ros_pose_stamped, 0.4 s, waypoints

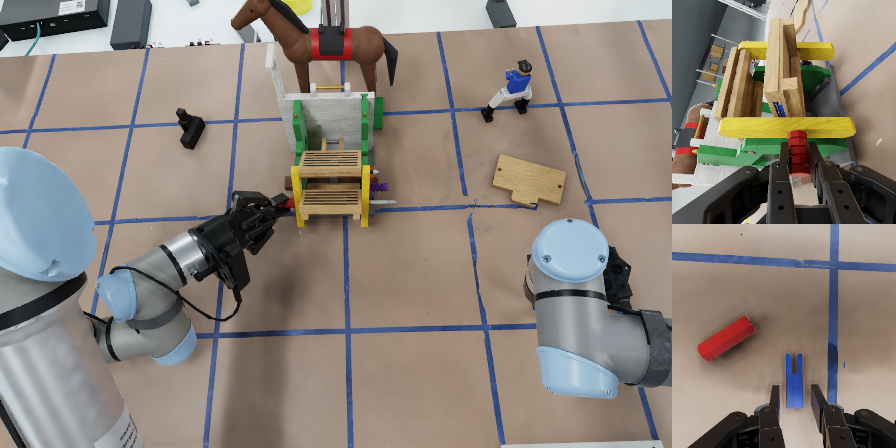R 349 -346 17, 2 -26 -97, -100 -7 0, 31. L 528 110 90, 61 -73 -30, -43 2 -90, 20. Camera 175 -20 791, 40 4 -91, -2 -100 -5
right_pose: {position: {x: 0.3487, y: -0.3463, z: 0.0170}, orientation: {x: 0.725, y: -0.676, z: 0.096, w: 0.089}}
right_gripper: {position: 0.0307}
left_pose: {position: {x: 0.5285, y: 0.1097, z: 0.0900}, orientation: {x: -0.392, y: 0.705, z: -0.581, w: 0.108}}
left_gripper: {position: 0.0197}

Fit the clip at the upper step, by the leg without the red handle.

right_pose: {position: {x: 0.3493, y: -0.3466, z: 0.0149}, orientation: {x: 0.724, y: -0.678, z: 0.095, w: 0.089}}
right_gripper: {position: 0.0312}
left_pose: {position: {x: 0.5282, y: 0.1099, z: 0.0900}, orientation: {x: -0.395, y: 0.706, z: -0.579, w: 0.103}}
left_gripper: {position: 0.0000}
